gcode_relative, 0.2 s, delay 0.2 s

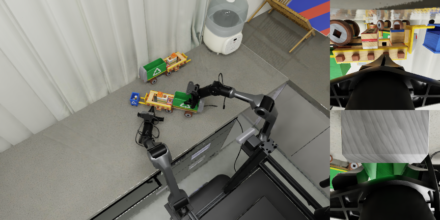R 430 -83 150, 49 41 -77, -65 76 -1, 58. L 535 103 73, 67 -74 0, 74 67 1, 0. Camera -135 486 1302, 43 -30 -85, -58 -81 0

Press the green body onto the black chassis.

T1 G91 G1 X0.2 Y-0.5 Z-0.4 A0.0 B0.0 C0.0 S17.3
T2 G91 G1 X-0.5 Y0.3 Z-1.7 A0.3 B0.3 C0.0 S0.0
